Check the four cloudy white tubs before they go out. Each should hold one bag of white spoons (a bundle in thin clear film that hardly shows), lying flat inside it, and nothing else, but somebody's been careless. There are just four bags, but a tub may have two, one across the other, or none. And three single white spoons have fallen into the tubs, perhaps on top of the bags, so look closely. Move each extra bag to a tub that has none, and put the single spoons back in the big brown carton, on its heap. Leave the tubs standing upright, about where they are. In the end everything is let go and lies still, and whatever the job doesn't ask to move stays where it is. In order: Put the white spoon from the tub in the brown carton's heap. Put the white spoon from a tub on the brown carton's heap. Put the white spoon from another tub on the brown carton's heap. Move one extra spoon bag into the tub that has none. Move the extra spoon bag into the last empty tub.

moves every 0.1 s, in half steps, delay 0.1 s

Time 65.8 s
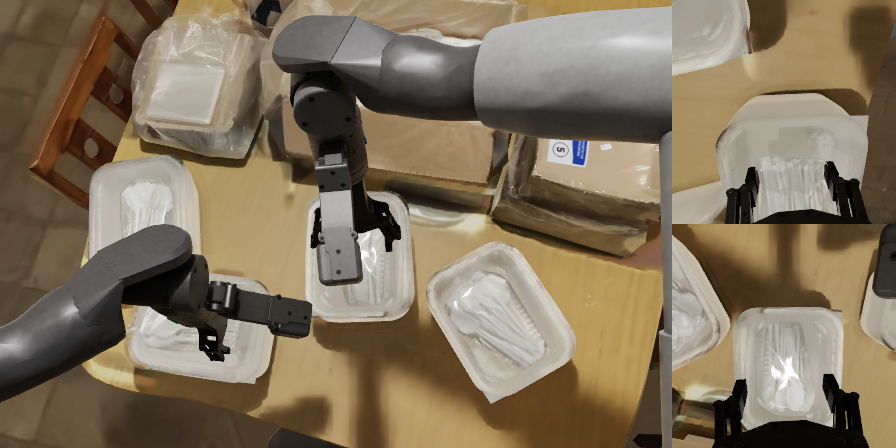C571 R489687304506594466400504495072e550587299 L443707284500600499487499401063e386604242

L500522498498506502490
L498524498498508500490
L498526498
L498524498
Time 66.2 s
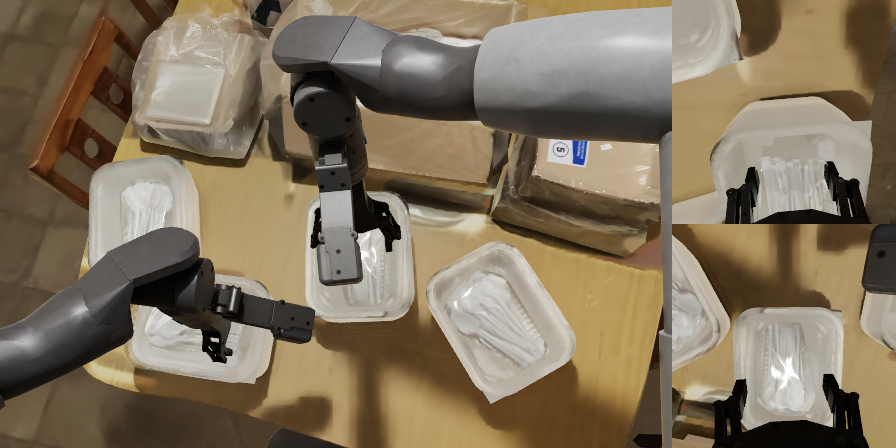C571 R489687304506594466400504495072e550587299 L443710283500600498484498401063e387605243

L500522498
L500520500
L498518500
L498516500
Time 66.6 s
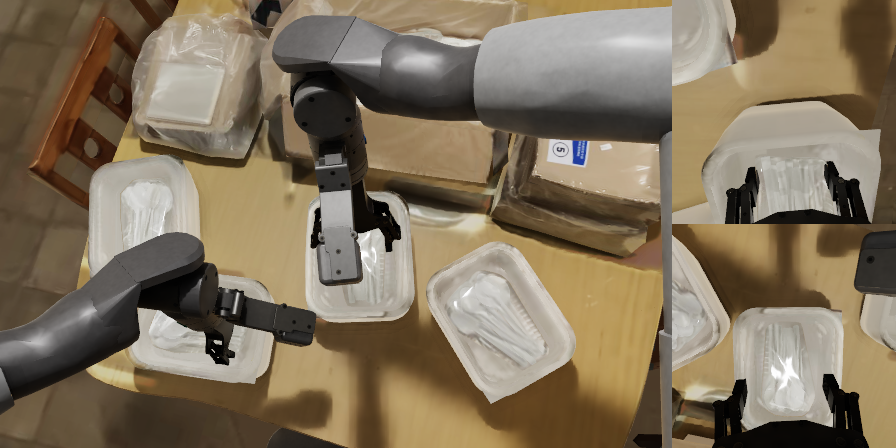C571 R489687304506594466400504495072e550587299 L443714283500600498483498401063e388607243

L498518500
L500514500
L500508500
hold
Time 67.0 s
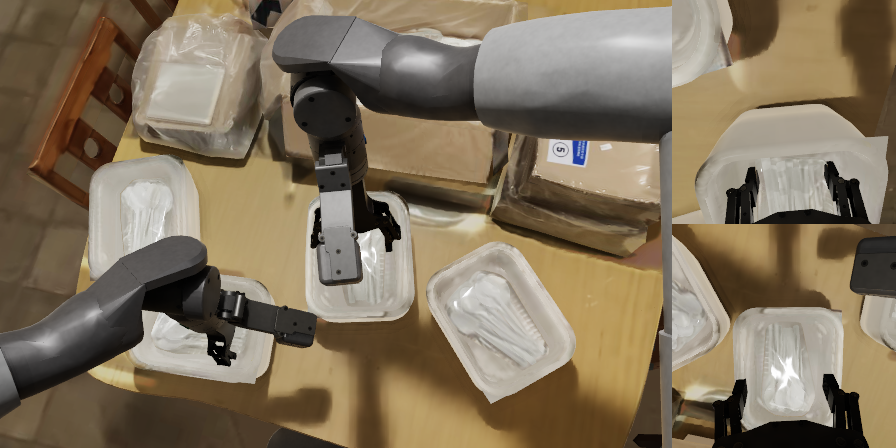C571 R489687304506594466400504495072e550587299 L443716283500600498483498401063e388609244

hold
hold
L500500502500500502514
L498498500500500502511
L498468500500500500510
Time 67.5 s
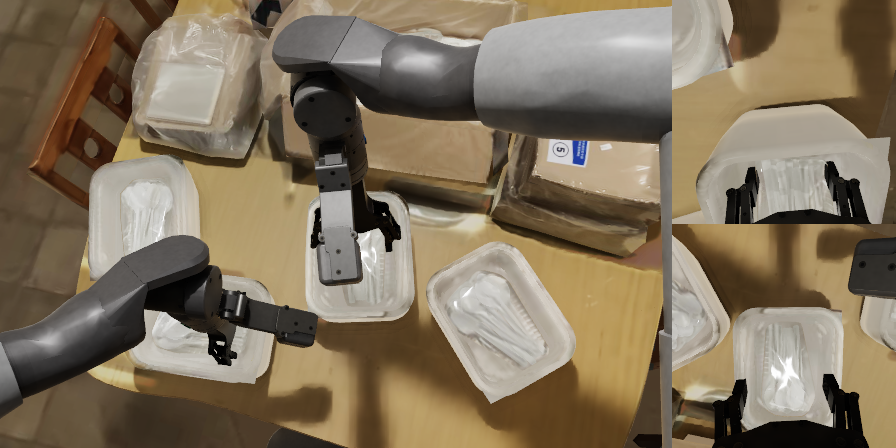C571 R489687304506594466400504495072e550587299 L443717283500600498483498401066e388608244

L498436500
L501404504
L501392504
L501386506
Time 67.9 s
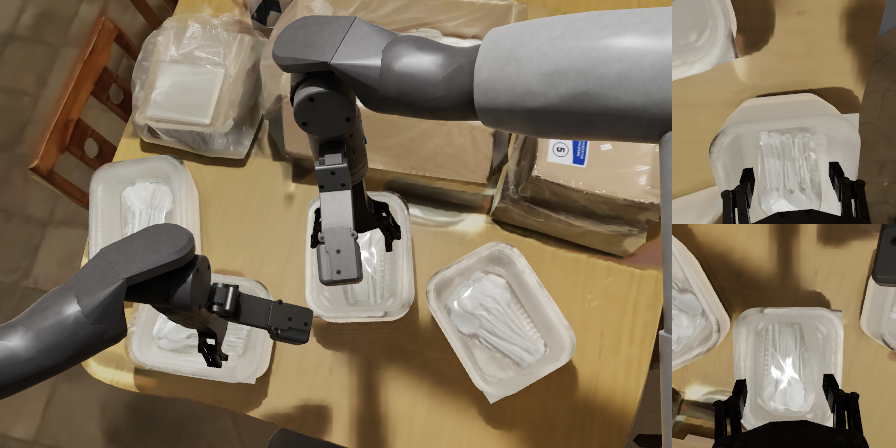C571 R489687304506594466400504495072e550587299 L443704282500600497483497401071e387601242

L499386506
L499430506
L499474506
hold
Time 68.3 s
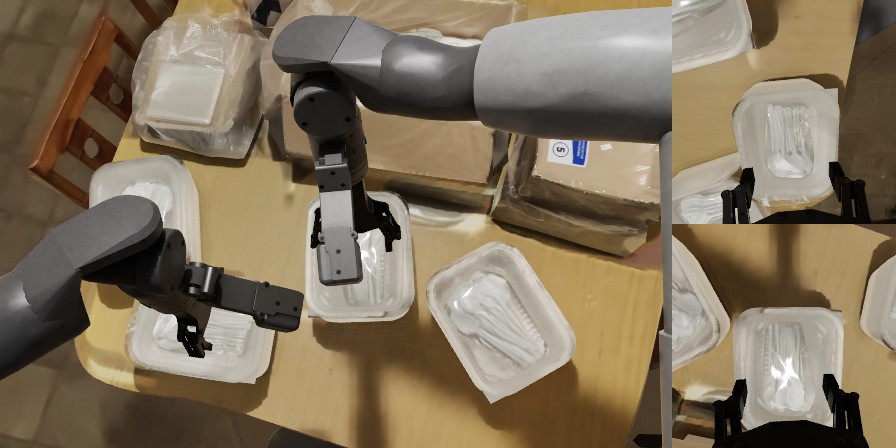C571 R489687304506594466400504495072e550587299 L443687283500600498483498401071e385592238

hold
hold
hold
hold
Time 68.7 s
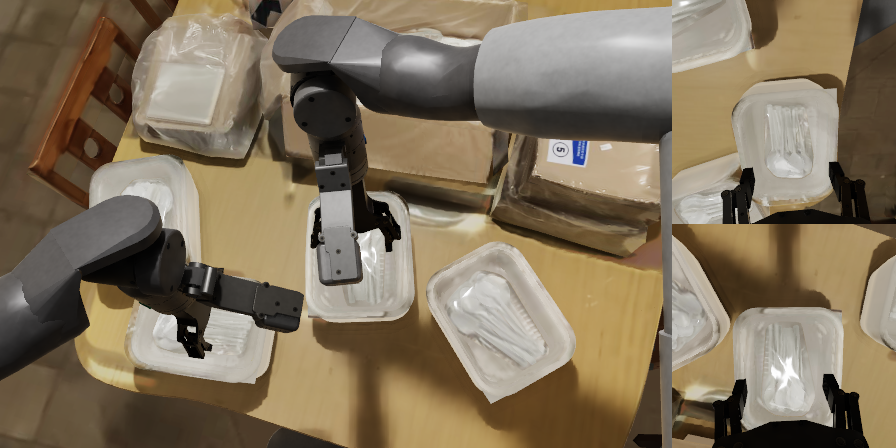C571 R489687304506594466400504495072e550587299 L443687283500600498483498401071e385592238

hold
hold
hold
hold
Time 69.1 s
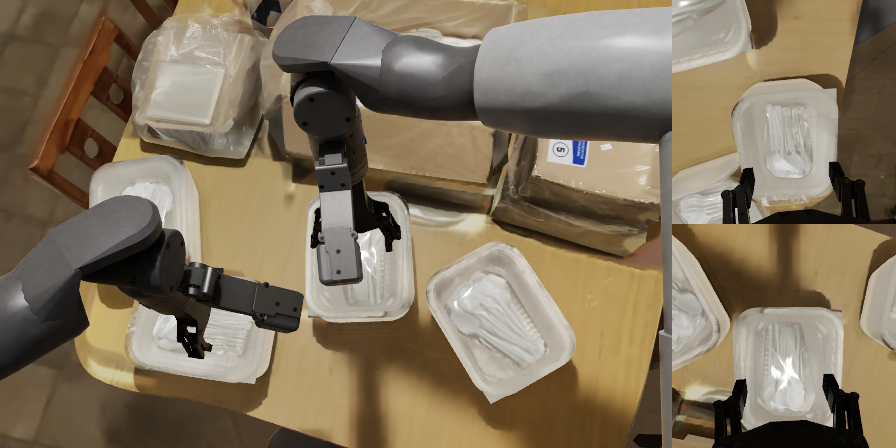C571 R489687304506594466400504495072e550587299 L443687283500600498483498401071e385592238

hold
hold
hold
hold
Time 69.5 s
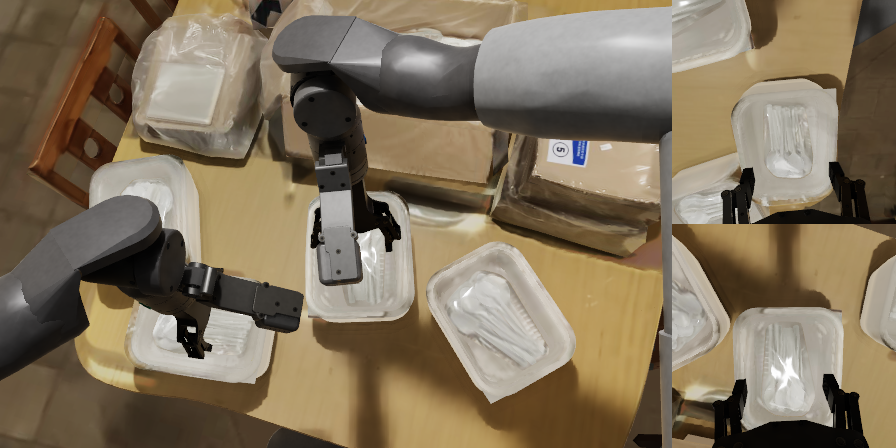C571 R489687304506594466400504495072e550587299 L443687283500600498483498401071e385592238

done
